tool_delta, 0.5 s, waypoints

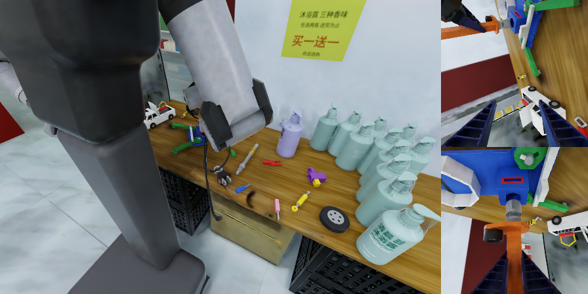R -90 440 773, -14 70 70, -98 1 -20, 18. L -312 422 690, 61 44 66, -41 89 -21, 59. Camera 585, 1 64 77, 100 -1 0

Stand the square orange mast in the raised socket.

R508499508500501502482 L500500500500500500501
